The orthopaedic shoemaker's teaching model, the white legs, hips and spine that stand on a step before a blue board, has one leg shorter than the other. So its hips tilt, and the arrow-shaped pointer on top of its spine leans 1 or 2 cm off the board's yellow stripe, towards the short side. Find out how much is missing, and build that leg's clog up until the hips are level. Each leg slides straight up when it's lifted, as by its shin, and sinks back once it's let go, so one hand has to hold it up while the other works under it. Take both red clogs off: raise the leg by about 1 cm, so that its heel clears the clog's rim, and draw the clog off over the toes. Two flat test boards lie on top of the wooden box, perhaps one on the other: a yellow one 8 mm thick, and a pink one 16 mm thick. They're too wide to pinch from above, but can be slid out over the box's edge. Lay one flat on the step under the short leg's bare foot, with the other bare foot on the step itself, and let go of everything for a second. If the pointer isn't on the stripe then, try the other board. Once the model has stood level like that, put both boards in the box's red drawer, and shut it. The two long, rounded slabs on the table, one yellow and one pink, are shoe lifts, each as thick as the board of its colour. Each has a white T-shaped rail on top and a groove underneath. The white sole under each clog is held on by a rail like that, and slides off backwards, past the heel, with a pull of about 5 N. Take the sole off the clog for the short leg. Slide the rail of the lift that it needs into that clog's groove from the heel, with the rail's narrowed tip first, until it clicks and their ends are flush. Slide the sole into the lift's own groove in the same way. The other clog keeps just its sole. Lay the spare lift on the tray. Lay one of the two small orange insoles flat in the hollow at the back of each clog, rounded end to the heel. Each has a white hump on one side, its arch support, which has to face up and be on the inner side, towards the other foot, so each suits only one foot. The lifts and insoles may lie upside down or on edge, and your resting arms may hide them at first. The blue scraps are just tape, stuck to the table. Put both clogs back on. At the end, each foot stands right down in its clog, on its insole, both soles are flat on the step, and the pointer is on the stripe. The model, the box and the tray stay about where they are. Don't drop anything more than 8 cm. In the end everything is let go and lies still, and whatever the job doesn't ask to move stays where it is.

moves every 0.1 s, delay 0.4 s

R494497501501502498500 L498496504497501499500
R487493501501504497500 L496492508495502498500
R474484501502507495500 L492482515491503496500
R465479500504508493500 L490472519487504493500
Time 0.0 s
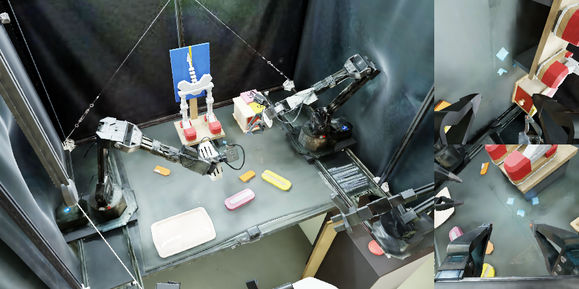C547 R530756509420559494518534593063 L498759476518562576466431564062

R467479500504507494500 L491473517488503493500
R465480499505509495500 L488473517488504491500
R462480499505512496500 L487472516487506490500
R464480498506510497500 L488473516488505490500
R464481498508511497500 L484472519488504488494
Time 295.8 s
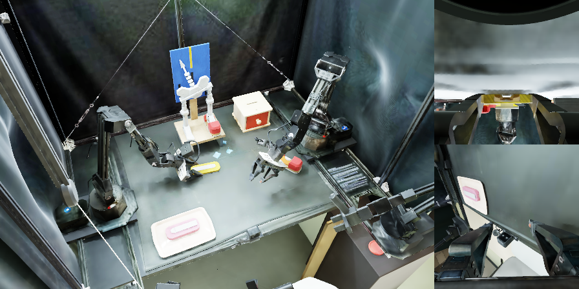C547 R538767447440576475569565532060 L484787481580555523473500596052

R535514503522504506500 L495505502
R537513506522503506500 L495504502
R537512509522503506500 L495504502
R525507507515502505500 L495505502
R525506509514502504500 L495504502
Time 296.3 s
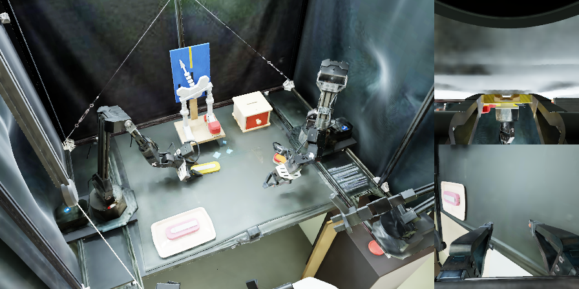C547 R552774447436576505569555548060 L484787481580555523473500596052

R529507512516502504500 L495504502
R526504509514501504500 L495504502
R528502512515500504500 L495505502
R529503518518500504500 L495504502
R524501515515500503500 L495505502
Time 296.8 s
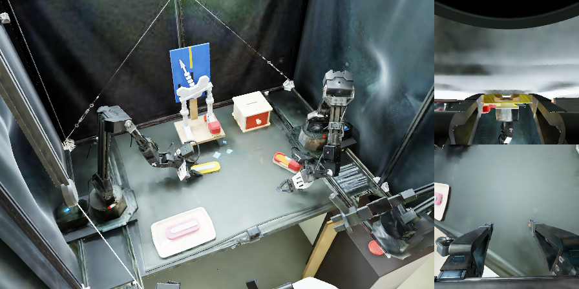C547 R565779451432569526568544559060 L484787481580555523473500596052

R525498518516499503500 L495505502
R526496524518499503500 L495504501
R520496520515499502500 L495504502
R518493524516498502500 L495504502
R515491530517499502500 L495505502
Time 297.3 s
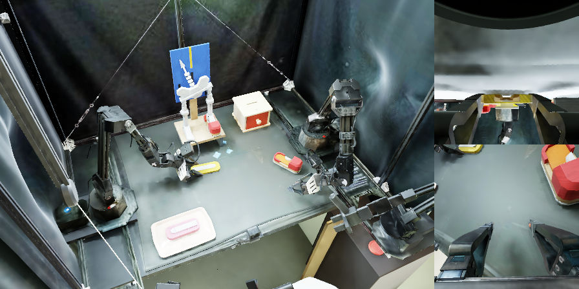C547 R577781457430559541567532567060 L484787481580555523473500596052

R514491528516499502500 L495504502
R510491526514499502500 L494505502
R507491524512499502500 L495504502
R505491523511499502500 L495504501
R504491519510498502500 L495505501
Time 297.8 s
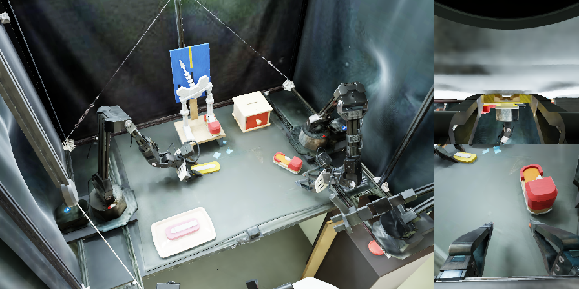C547 R586779466429549551565517574060 L484787481580555523473500596052

R503491516508499502500 L495505502
R502492513506499502500 L495504502
R502493512506499502500 L495504501
R502492512506499501500 L495505502
R502492513506499501500 L495504502
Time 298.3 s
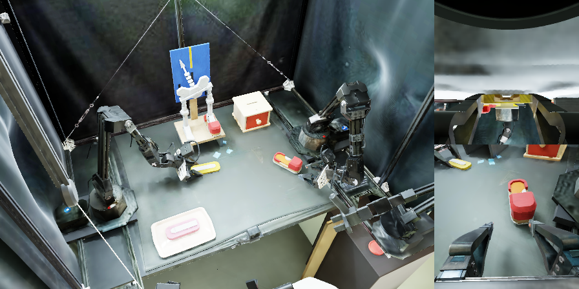C547 R589777474429541557564506576060 L484787481580555523473500596052

R501492513506499502500 L495504501
R500493509504499502500 L494505502
R500493506503499502500 L494505502
R499494505 L495504502
R499494504 L495504502
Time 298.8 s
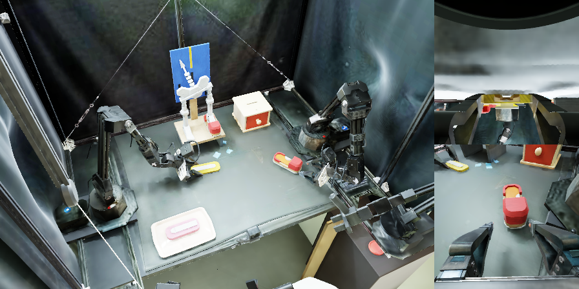C547 R590776478428538559564501577060 L484787481580555523473500596052

R499494505 L495504502
R499494505 L495504502
R499496503 L495504502
R500497501 L495505502
L495504502
L494505502
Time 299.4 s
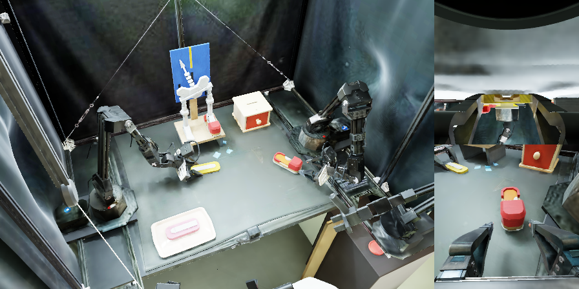C547 R590775479428536559563500577060 L484787481580555523473500596052

L495504502
L494505502
L494505502
R498502502 L495504502
R498504503 L495505501
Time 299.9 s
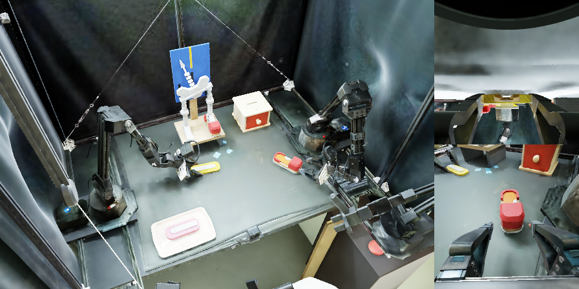C547 R590774479427535559563500578060 L484787481580555523473500596052

R493509508 L495505502
R488513512 L495505501
R490511509 L495504502
R489510509 L495504502
R489510509 L495504501
R488509510 L495505502
R489508510 L495505502
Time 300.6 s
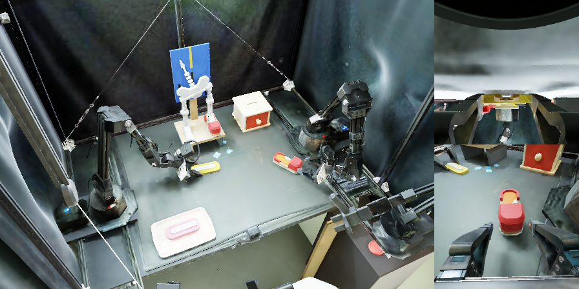C547 R588776482426535558562500579060 L484787481580555523473500596052

R490507508 L495504502
R493506506 L495505502
R494506507 L494505502
R493506507 L495504503
R492506508 L494505502
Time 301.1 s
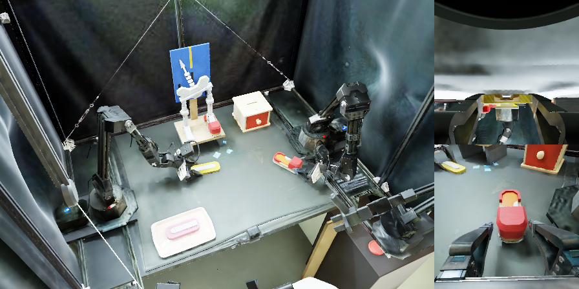C547 R585779485426535558562500579060 L484787481580555523473500596052

R493505507 L495504502
R496504505 L495505502
R497503504 L495505502
R498503503 L495504502
R498503504 L495504502
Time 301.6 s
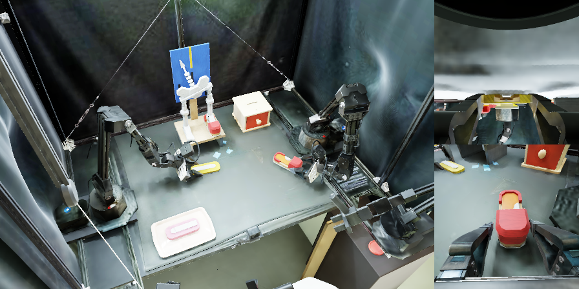C547 R582781486426535558562500579060 L484787481580555523473500596052

R499502503 L495504502
R499501502 L495505502
R499500501500500500471 L495504502
R500500501500499500471 L495504502
R500500500500499500481 L494505502
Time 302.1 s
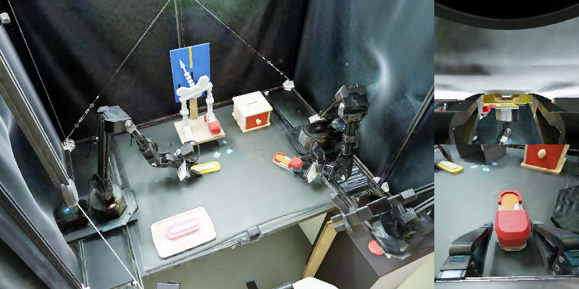C547 R582781487427535559562500578060 L484787481580555523473500596052

R500500499500500500481 L495504502
R500500500500500500481 L495504502
L495505502
L495505502
L495504502
L495504502
L495504502
L495505501
L495504502
L495504502
R500496500 L495504502
R500491500 L496504501
R492485499500496500490 L498502501500499502514
R484480499500494500490 L499502500500499502509
R471485498500489501490 L500501499500499502509
R462491498500487501490 L500500499
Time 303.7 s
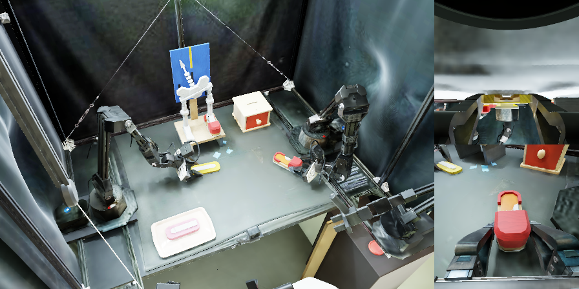C547 R581781488427535559563500578050 L484787481580555523473500596052

R467496497501488500490
R465498496501487500490 L498496499
R462498495500484501490 L496493499
R467499497500486501490 L497492499
R466499496500485501490 L495484498
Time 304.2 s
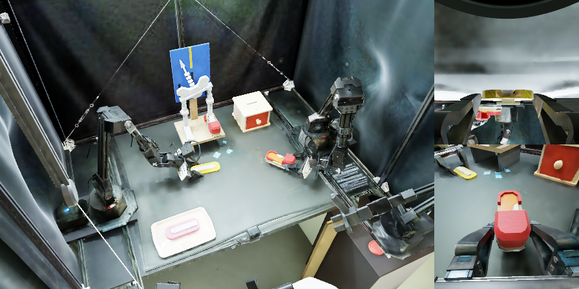C547 R571777487420535549552500586050 L484787481580556524472499596061

R462498495500482501490 L494475498
R472498496499487501490 L495478499
R474497497500486501490 L494484499
R471496494500482501490 L495484499
R468496496500479501490 L496488499
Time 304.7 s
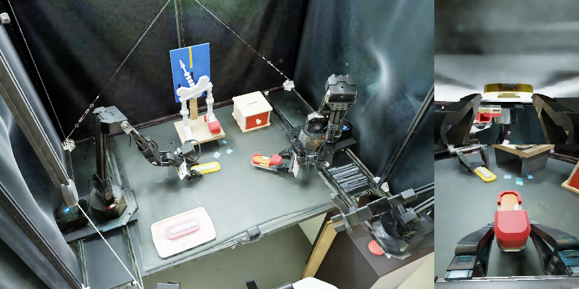C547 R556777485411534530531499595050 L483784481578558523472500596062

R470496496500479501490 L497492500
R475495494500478501490 L498495500
R478494493500477501490 L498496500
R483493493499477502490 L506495499502498498500
R486493494499478502490 L515492499503497498500
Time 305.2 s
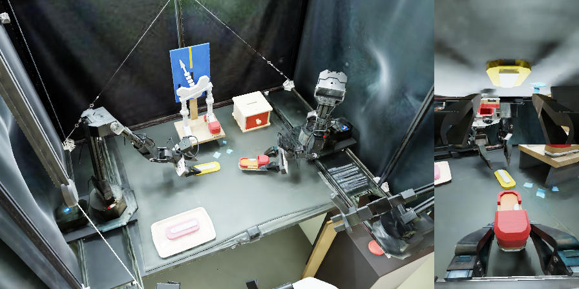C547 R542777484406535506506499600050 L482779480578558523472499596062

R491494493499481502490 L528491494503496498500
R493495495499484502490 L539489490504495497500
R496497495499486502490 L542490489503494497500
R496501496499490502490 L542492486501493498500
R497506497500493502490 L541494484500492499500
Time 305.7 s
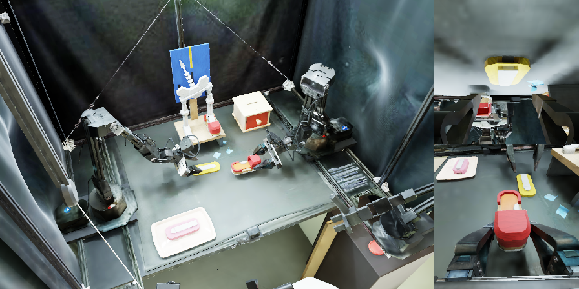C547 R534777481410536475473499596050 L484778481578557527468498595062

R498509497500495502490 L541494481499493500500
R497506498499497502490 L530496485498495499500
R496503499 L527499489497496500500
R495501499 L526502494497497501500
R495501499 L527502493497498501500
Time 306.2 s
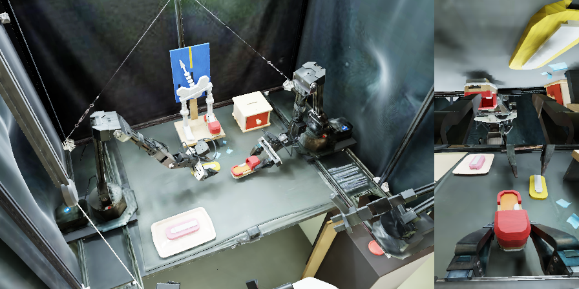C547 R533779479415536460457500590050 L501775476576554537460494591062

R495501499 L524502491497499501500
R494500499 L522500492498499501500
R495499499 L516499494
R495499499 L514499495499500500500
R496499499 L513500497499501500500
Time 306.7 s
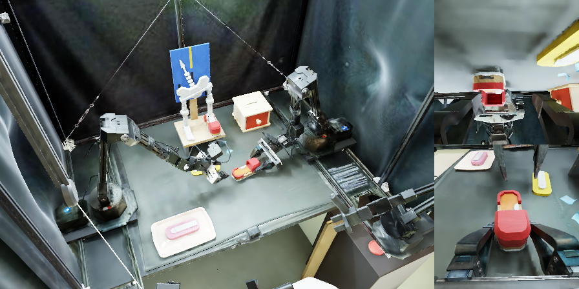C547 R534782479416535458455500589050 L511776472572557539454497589062

R496499499 L513500497499502500500
R497499499 L513500497499502500500
R498499500 L513499498499501500500
L512498499
L508498498
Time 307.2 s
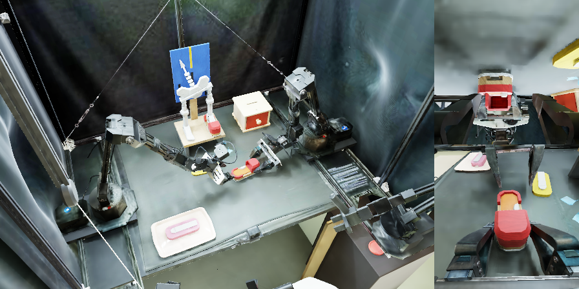C547 R533782479416534458455500589050 L516777472570560539452499588062

L506497498
L506497498
L506497498
L505496498
L504496497
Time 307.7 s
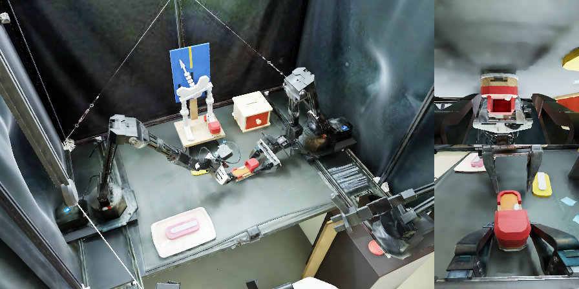C547 R533782479416534458455500590050 L518778471569561538452500588062

L503497497
L503497498
L501498499
hold
hold
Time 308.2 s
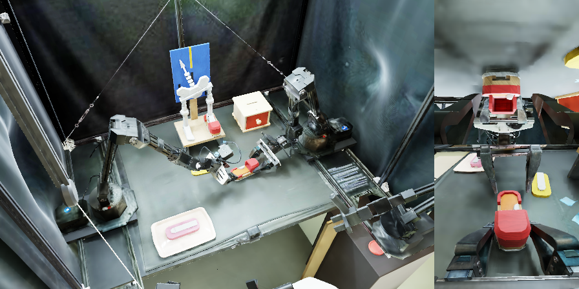C547 R532782479416534458456500590050 L519778471570561538453500588062

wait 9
L502502501
L504504502
R500501500 L509510504
R500501500 L511515505
L508514504
R501503499 L506514504
R500503500 L506513505
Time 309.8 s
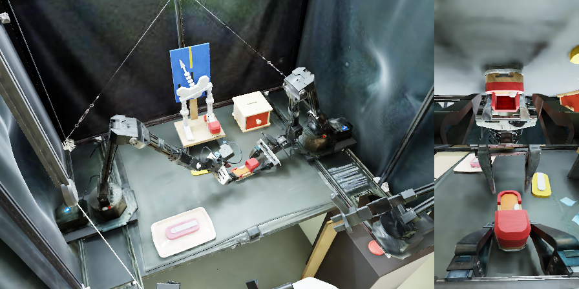C547 R532781479416534458456500590050 L521778471571560537454500589062

R501503499 L505513505
R500503499 L504511505
R501504500 L503511504
R500502500 L503511505
R500502500 L502510505
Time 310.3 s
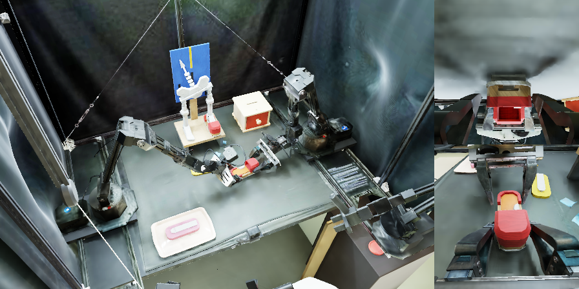C547 R532781479415533458456500590050 L525782472571560537454500589062

R500502500 L500510505
R501502500 L499510505
L499508504
R501502500 L499505503
L499504504
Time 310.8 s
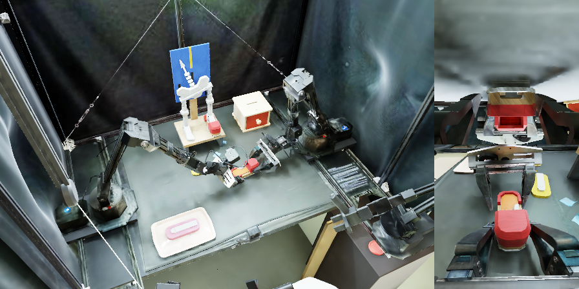C547 R532782479415533458456500590050 L527784472571560537454499589062

L499505504
R500502500 L499505504
R501502500 L499503503
R501502500 L499501503500499501482
R501502500 L500500503500499500482
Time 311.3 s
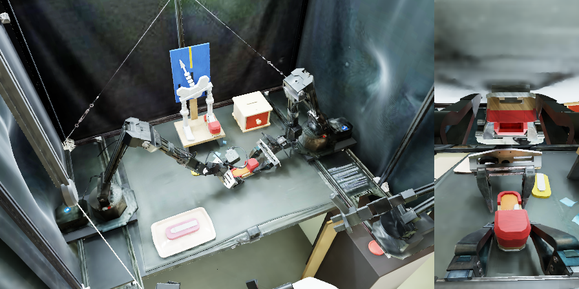C547 R532782479415533458456500590050 L527786472571560537454499589062

R501502500 L500500501500500500490
R501502500 L500501498500501501494
R501502501 L501501498500501501494
R501502500 L500501499500501501494
R501502500 L501500499500501500504
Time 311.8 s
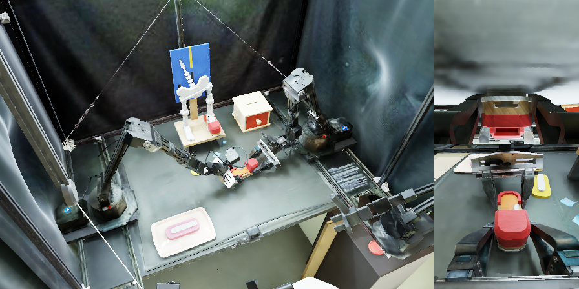C547 R532782479415533458456500590050 L526787473570561538453500588051

R501502500
R501502500
hold
R501502501
R501502500
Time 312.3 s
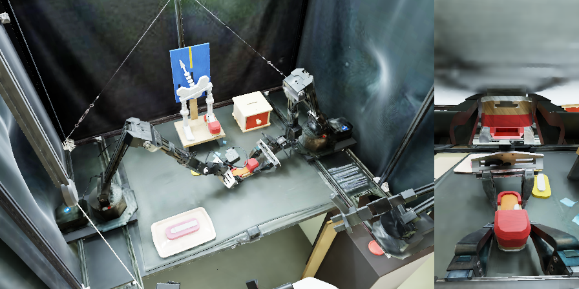C547 R532782479415533458456500590050 L526787473570561537453500588051

hold
R501502501
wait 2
L499500498
R501502500 L498499499
R501502500 L494500497
L491499494
L482500490
R502502501 L475498486
R502502501 L467498481
R502501501 L463497478
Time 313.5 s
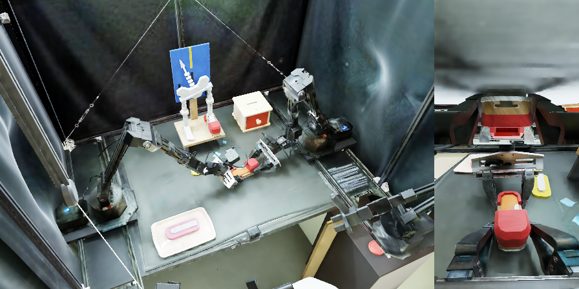C547 R532782479415533458456500590050 L526787473570561537454500589051

R503502500 L461498476
R502501501 L461497476
R502501501 L460498476
L460498476
L462498477
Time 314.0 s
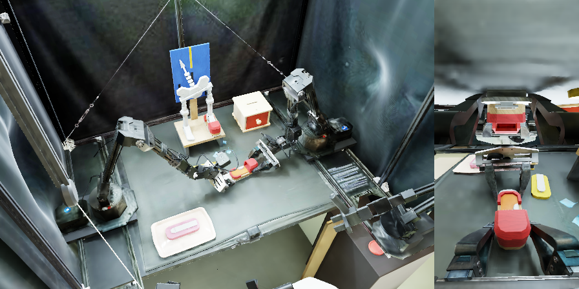C547 R531782479415532458456499590050 L515786468570561538453500588051

L464498478
L471499482
R499498499 L478498488
R500500500 L486499493500500500507
R501502501 L491499496
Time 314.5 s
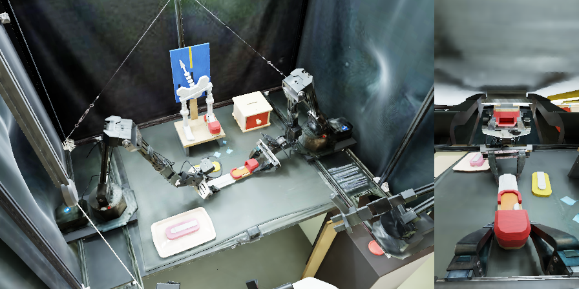C547 R532782479416534458456500590050 L500786459570561537453500588050

R503505502 L494500496500500501514
R504506503 L495500497500500501509
R504506503 L494501496500500501508
R503504502 L495500497
R503503501 L495496497
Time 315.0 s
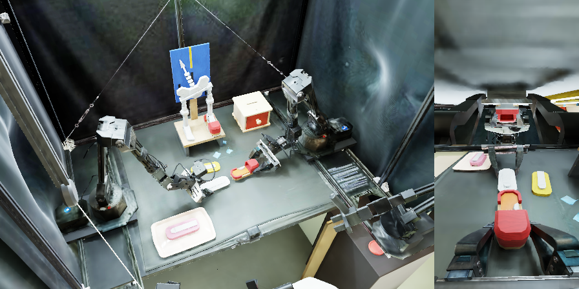C547 R533783479416534458456500590050 L494786456570561537453500588052

R502503501 L495491498
R501503501501500499514 L495485497
R502503501501500499506 L495484496
R502503501 L495486496
R501501501 L495489497
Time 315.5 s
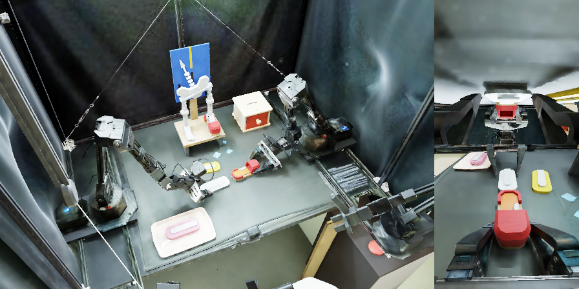C547 R534784480415532458456500590050 L493784456570561538453500588062

L497493498
L498494498
L497494498
L497494498
L497496498
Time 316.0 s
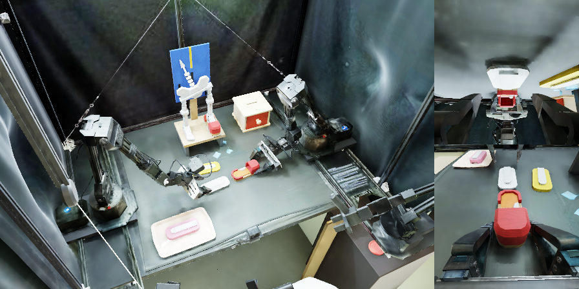C547 R534785480415533458456500590056 L492778455570560538453500588062

L498499499
R499500500
R498500499 L499502499
R497500498 L499502498
R496499498 L499502498
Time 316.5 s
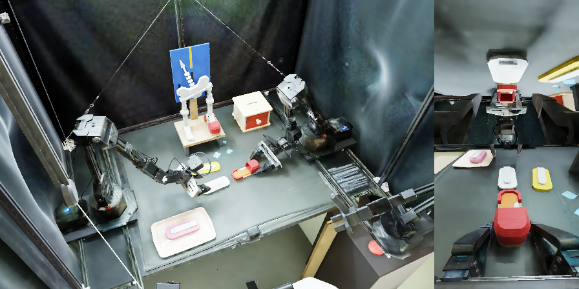C547 R534785480415533458456500590056 L491775455570560538453500588062

R496498498 L499502499
R496497498
R496496498
R496496498499500501475
R496497498499500501475
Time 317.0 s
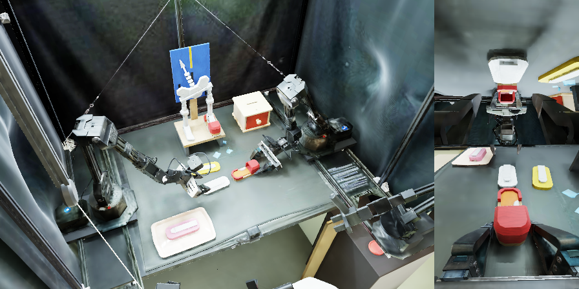C547 R534786480416535459456500590056 L491775454570561538453500588062

R496497498500500501481
R497497499500500501481
R499498499500500501481
hold
hold
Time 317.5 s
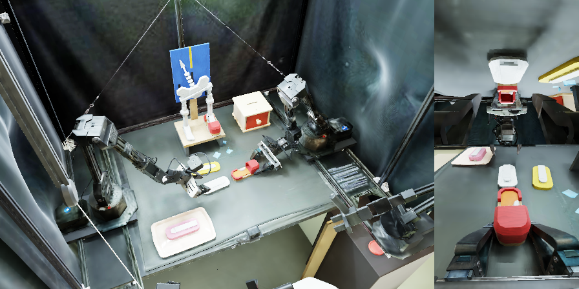C547 R534786480416535459456500590050 L491775454570561537453500588062

hold
hold
hold
hold
hold
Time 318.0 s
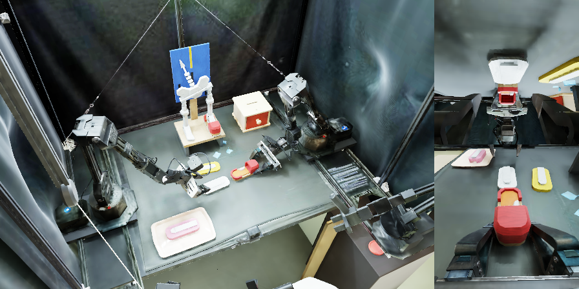C547 R533785480416534459456499590050 L491775454570561537453500588062

R500496501 L500500505501501499500
R500492500 L499502511502502499500
R496486505500503499490 L496504525503504497500
R491482511500505499490 L494506536504505496500
R483485521500509499490 L491506542505507496500
R477491531500514499490 L490505541505509496500
R480496527500512499490 L492503529504508497500
R481499521500510500490 L492503526502508498500
R483502517500508500490 L492503521501508498500
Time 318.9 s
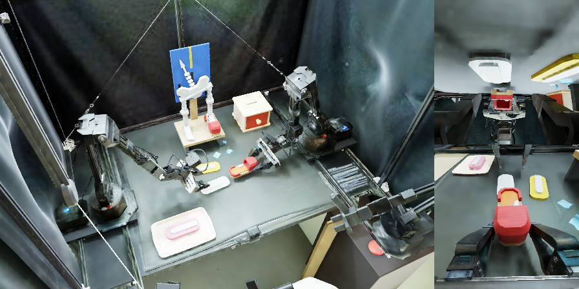C547 R531780480414533461458499591050 L490776462575556535457500590062

R484503516499507500490 L492502524501507498500
R488505513500506499490 L495500521502505497500
R492506509500504499490 L498501517502504497500
R495507506500503499490 L499502513501503497500
R496507505 L499502512
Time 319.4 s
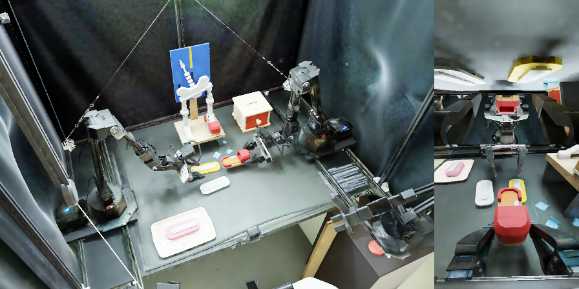C547 R524778489409533473471499596050 L486778474580553528468500595062

R496506505 L500501513501501498500
R496505505 L501501511
R497504505 L501502510
R498503504 L501504508
R498502504 L502502507
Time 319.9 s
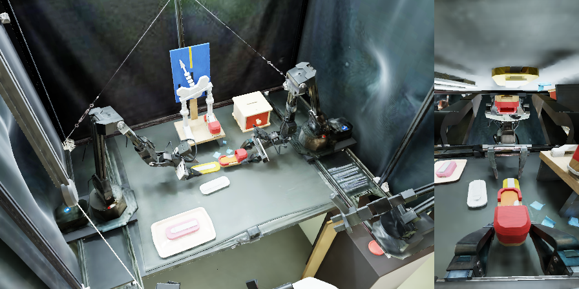C547 R521779491409533476474499597050 L484781479583551523474499596062

R498503504 L502499507
R498502503 L502497507
L502497507
L501497507
L502496507
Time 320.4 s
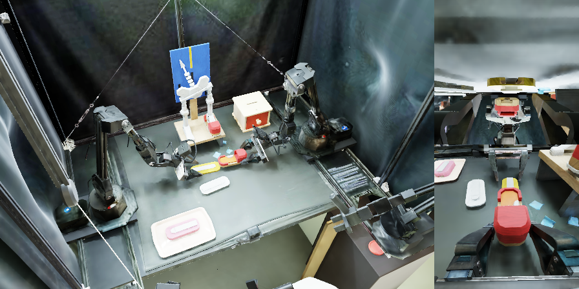C547 R521780492409533477475499597050 L483783480583551522475500597062

L501497506
L500499503
hold
hold
hold
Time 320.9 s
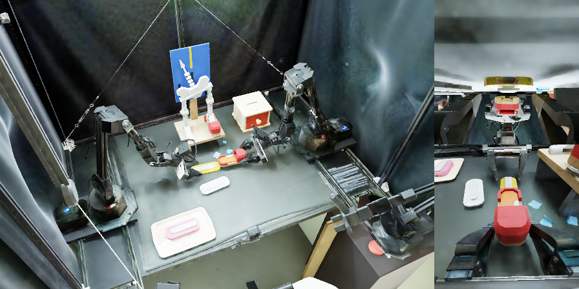C547 R520781493409533477475499597050 L484783481584550523474500597062

hold
L500503500
L500506500
L500506500
L500506500
L500506500
L500506500
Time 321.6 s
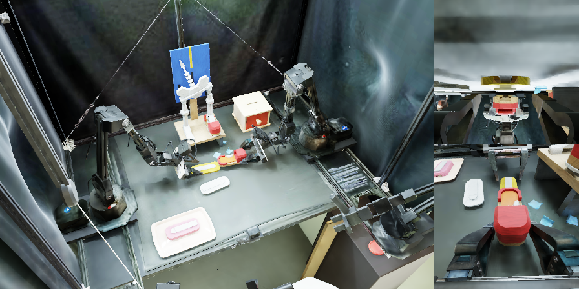C547 R520781493409533477476499597050 L484783481584550523474499596062

L500505500
L500506500
L500506500
L500506500
L499506499
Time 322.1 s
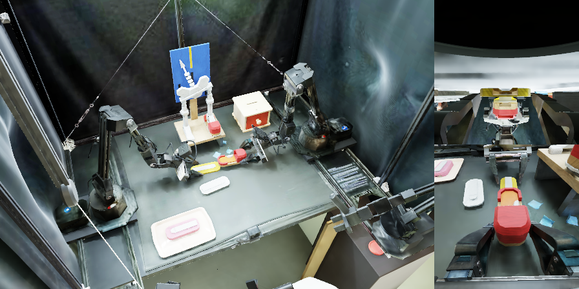C547 R520781493409533477476499597050 L484786481584550523474499596062

L500500500500500500500
L500500500
hold
hold
hold
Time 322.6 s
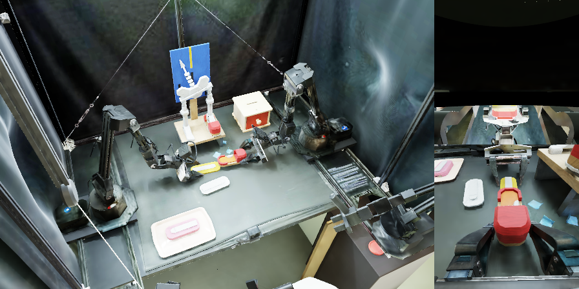C547 R520781493409533477476499597050 L484786482585548524474499596062

hold
L499500499500500500482
L499500499500500500482
L499501499500500500490
L500500499500500500493
L499500499500500500493
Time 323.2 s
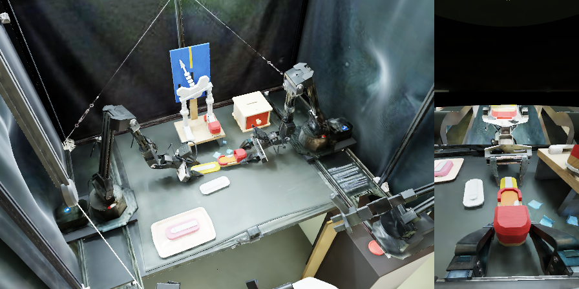C547 R520781493409533477476499597050 L485786482584548524473499596058

L499500499500500500493
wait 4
R499501500500501498490
R499502500501500497490
R497501500501500496490
R495501500501499496490
R496502500501500497490
R496502501
